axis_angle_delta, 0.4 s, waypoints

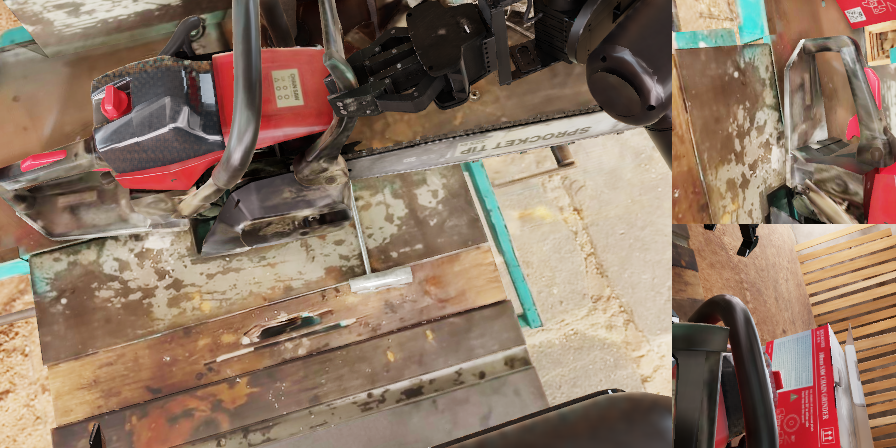R 457 -35 247, 0 96 -27, 96 -8 -26, 15. L 253 336 109, 78 -20 -59, -25 -97 0, 107. Camera 183 50 758, 28 -8 -96, -27 -96 0

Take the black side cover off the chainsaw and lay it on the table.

right position: -2.6 0.3 1.0; rotation: 0.75 -0.53 0.40 0.8; gripper: 0.0
